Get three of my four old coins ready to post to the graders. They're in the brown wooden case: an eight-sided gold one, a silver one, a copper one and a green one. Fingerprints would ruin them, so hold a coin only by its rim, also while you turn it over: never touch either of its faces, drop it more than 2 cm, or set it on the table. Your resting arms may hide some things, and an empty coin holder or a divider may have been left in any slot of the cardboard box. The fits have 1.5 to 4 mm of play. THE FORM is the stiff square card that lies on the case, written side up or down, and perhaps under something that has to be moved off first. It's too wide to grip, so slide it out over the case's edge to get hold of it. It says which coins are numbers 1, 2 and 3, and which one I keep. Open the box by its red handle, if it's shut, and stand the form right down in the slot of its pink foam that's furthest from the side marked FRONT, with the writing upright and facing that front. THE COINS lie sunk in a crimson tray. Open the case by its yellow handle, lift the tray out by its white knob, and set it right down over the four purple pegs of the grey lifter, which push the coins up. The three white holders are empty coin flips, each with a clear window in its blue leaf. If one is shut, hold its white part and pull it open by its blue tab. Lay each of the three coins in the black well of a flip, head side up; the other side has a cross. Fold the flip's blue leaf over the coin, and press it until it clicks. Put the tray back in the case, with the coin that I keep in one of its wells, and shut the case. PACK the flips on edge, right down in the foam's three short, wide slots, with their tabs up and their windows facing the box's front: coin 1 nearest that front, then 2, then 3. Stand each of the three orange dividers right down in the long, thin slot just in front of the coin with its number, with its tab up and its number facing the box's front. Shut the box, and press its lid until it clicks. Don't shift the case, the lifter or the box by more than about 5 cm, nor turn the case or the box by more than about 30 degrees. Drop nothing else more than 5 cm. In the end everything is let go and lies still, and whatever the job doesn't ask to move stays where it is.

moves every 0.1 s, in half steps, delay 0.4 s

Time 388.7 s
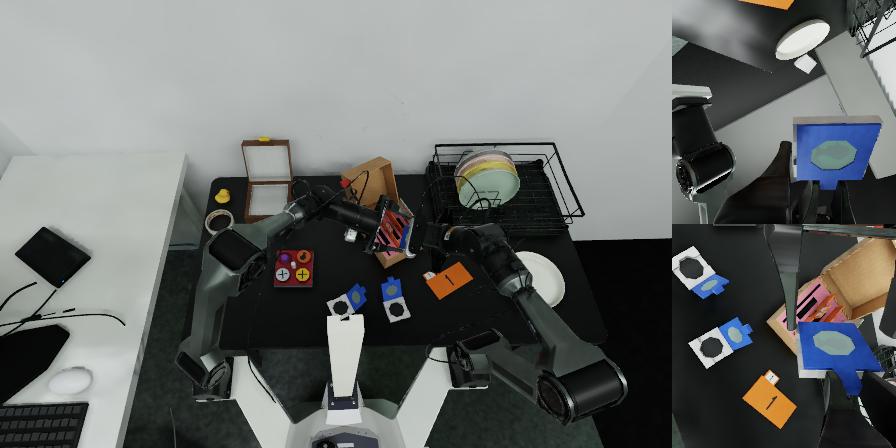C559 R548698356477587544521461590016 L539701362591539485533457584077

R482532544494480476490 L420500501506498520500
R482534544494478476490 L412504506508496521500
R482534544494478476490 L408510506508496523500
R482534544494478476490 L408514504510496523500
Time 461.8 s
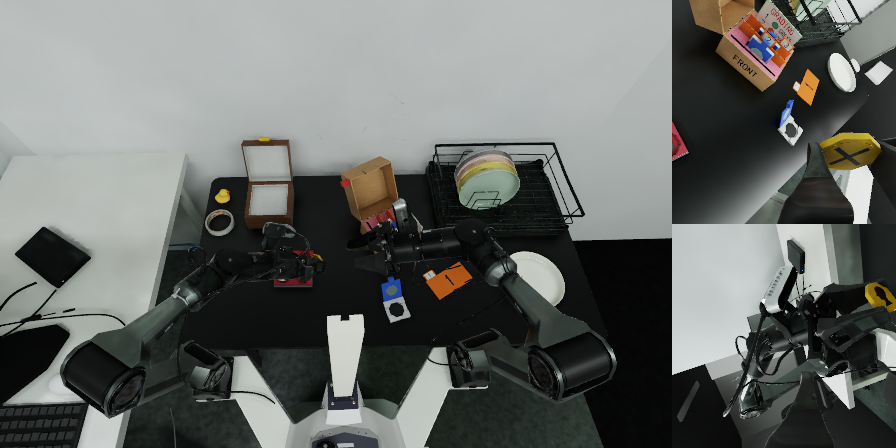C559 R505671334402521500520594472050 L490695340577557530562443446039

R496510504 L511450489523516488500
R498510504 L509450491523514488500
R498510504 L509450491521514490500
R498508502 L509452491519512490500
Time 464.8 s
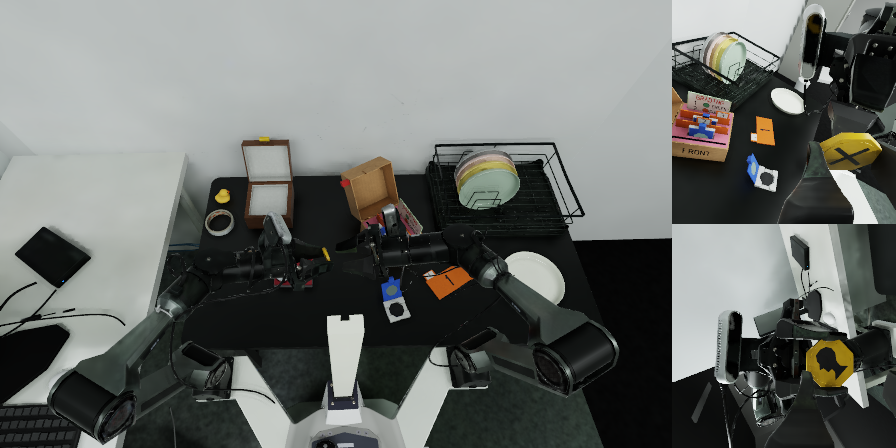C559 R499673333402521500520593468050 L496674333592531524535464413039

R482494504
R486494503
R488494503
R488494499 L504500496
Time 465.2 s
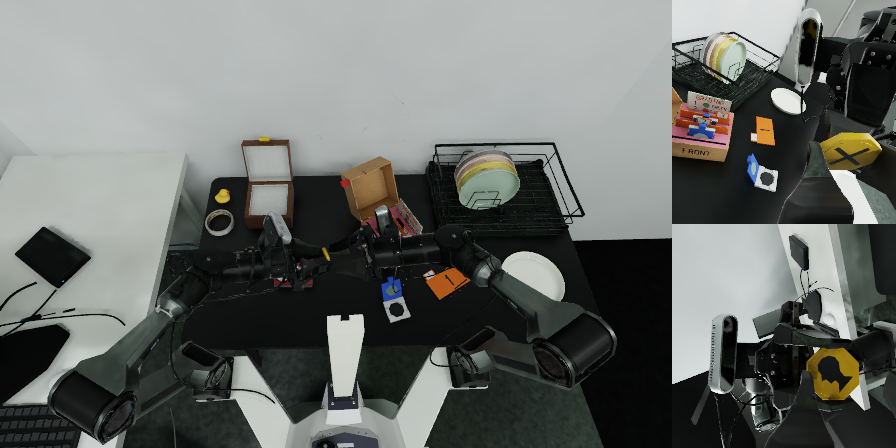C559 R496674333402521500520593468050 L496674333592531524535464413039

R492494499 L504500496
R496494502
R498492502504500502495
R498492502502500502495
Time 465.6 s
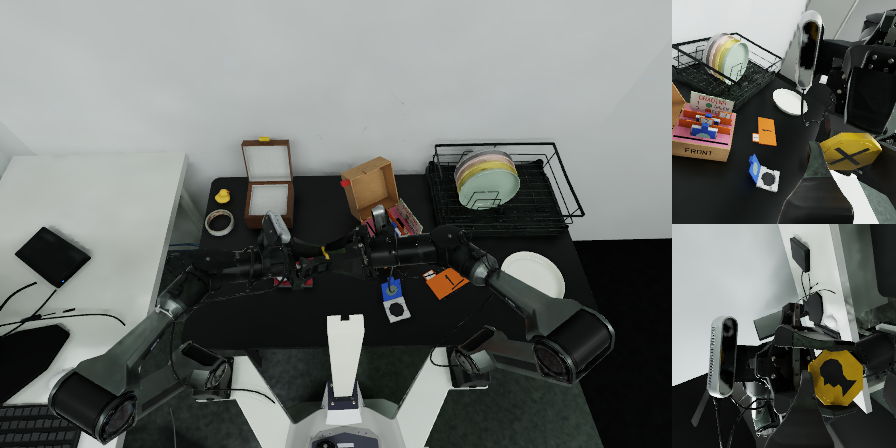C559 R495674334402521501520593468050 L495674333592531524535464414039

R498494502502500502490
R498496502502500502490
R500498500502500500490
R500502500502500500490
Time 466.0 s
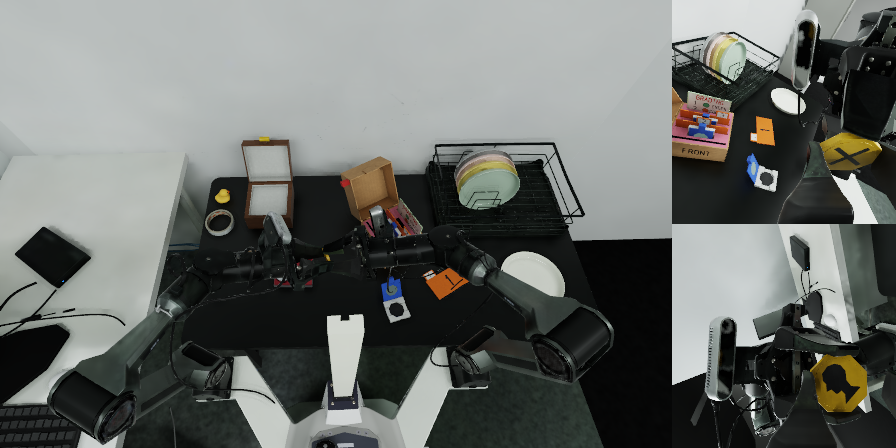C559 R494674334402521501519593469046 L496674333592531524535464414039

R500500500500500500495
R500500500502500500495
R500502500502500500495
R500500500500500500505
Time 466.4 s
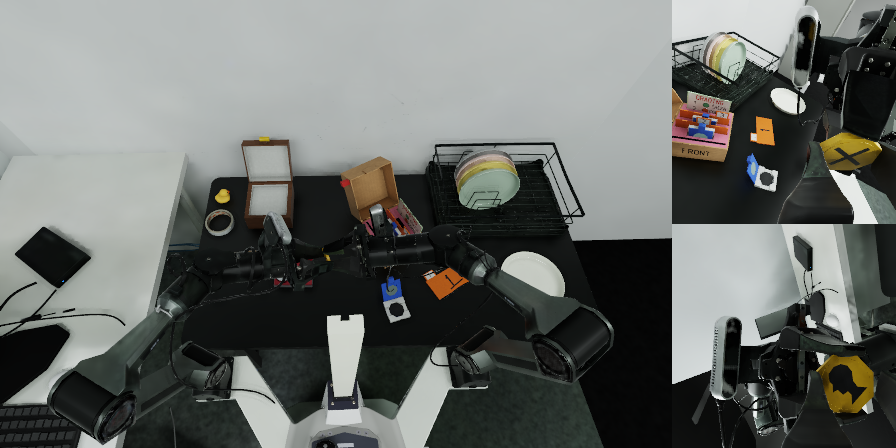C559 R494673334402520501519593469039 L496674333592531524534464413039

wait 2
L498500500500500500514
L498502500500500500512
L500500500500500500507
L500502500
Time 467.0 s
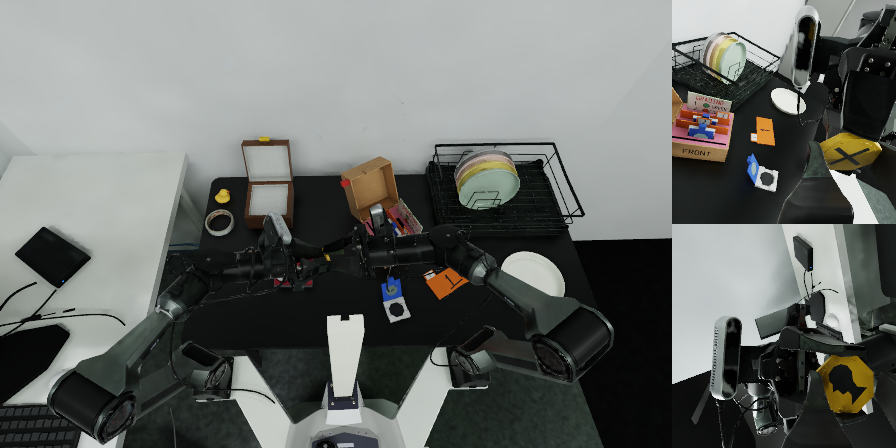C559 R494673334402520501518593469039 L496674333592531524535464413039

hold
hold
hold
hold
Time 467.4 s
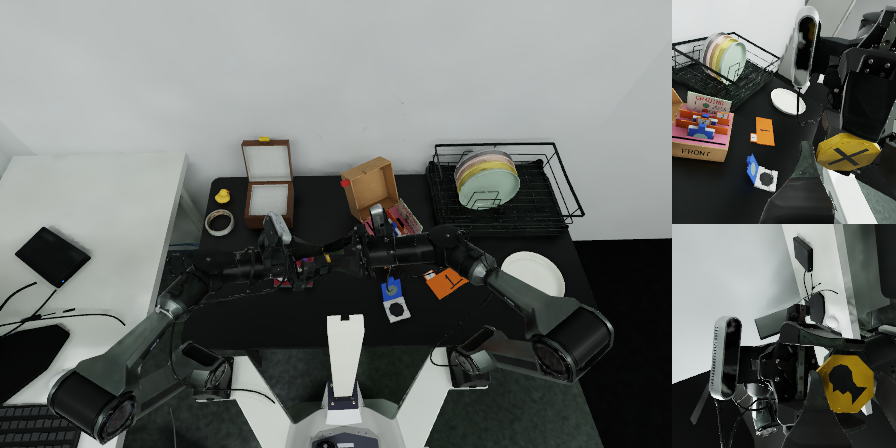C559 R494673334402520501519594470039 L496674333592531524535463414050

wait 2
R497528494505498489500 L484498497
R493556489508496479500 L467494495
R495582488511496469500 L453506496499498508500
R497596490515498465500 L449520495495498514500
R501590494517498466500 L453528496495498516500
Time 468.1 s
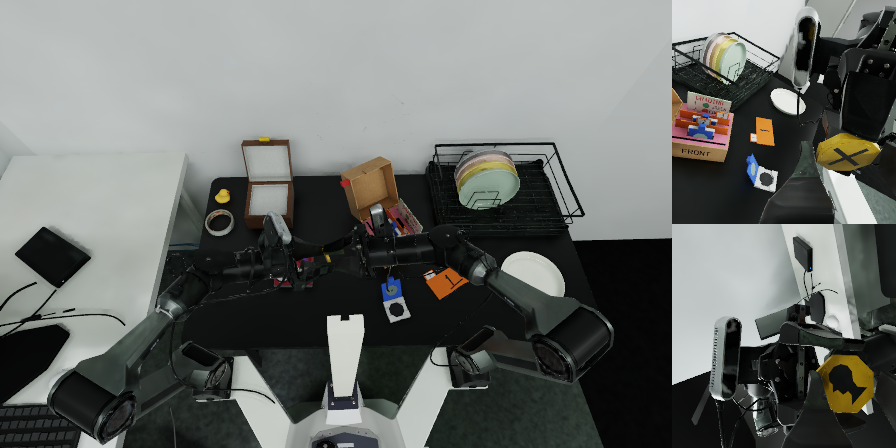C559 R494673334402520501519593470039 L495673333592531524535463414050

R506590497519498466500 L452544504492496521500
R510592499519498466500 L451556513490492527500
R512588501519498468500 L453562516491490529500
R518588504519496468500 L452566520491490529500
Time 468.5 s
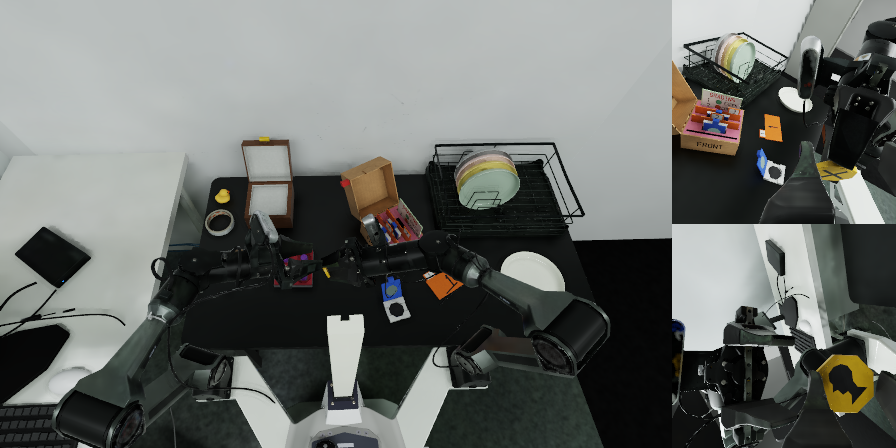C559 R493686331407537500536590475039 L487674334590535527539465415050

R523588508521496468500 L448570525489488531500
R523584508519496468500 L450566525489488529500
R527584510521496468500 L456562522490488527500
R533584511521496468500 L460554520492488523500
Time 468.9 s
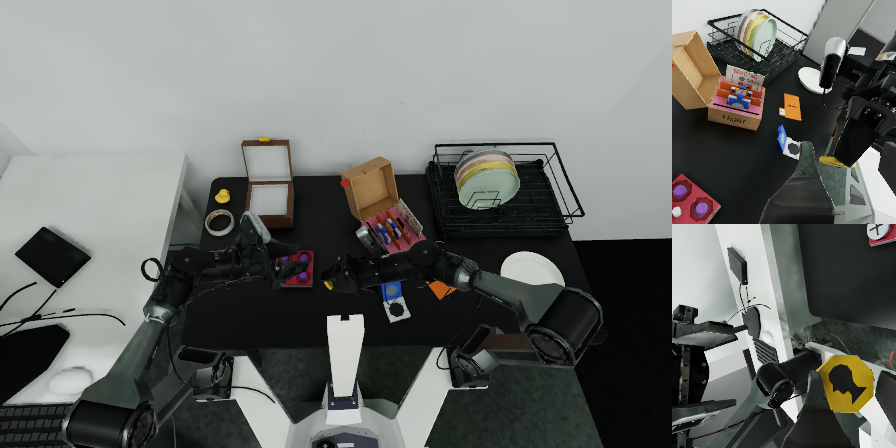C559 R494700331415552503551584483039 L480681337583547531548470418050

R533578511521496470500 L463548517492490521500
R537578513521494468500 L475536512493494515500
R542578516521494466500 L484524505495496509500
R544574516521494468500 L492514503496498504500
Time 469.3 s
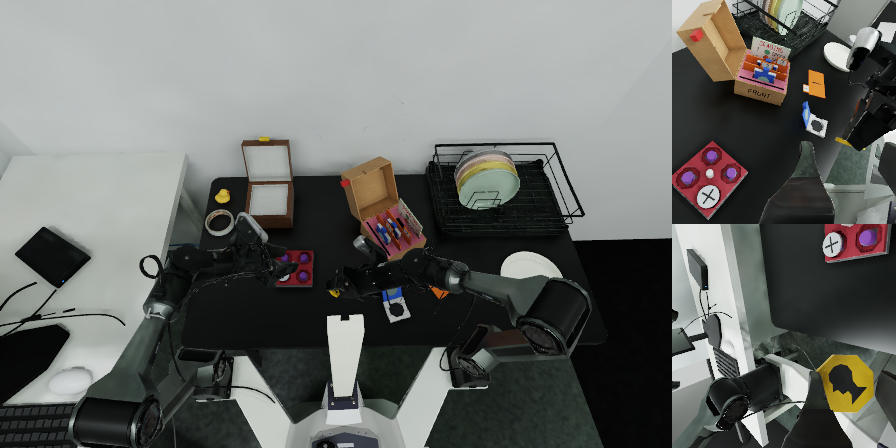C559 R498714331425566506565575491039 L473689340573559534557474422050

R548574516521494468500 L494512503
R552572517521492468500 L494512503
R550566518521492470500 L494512503
R556566517521490468500 L494510501
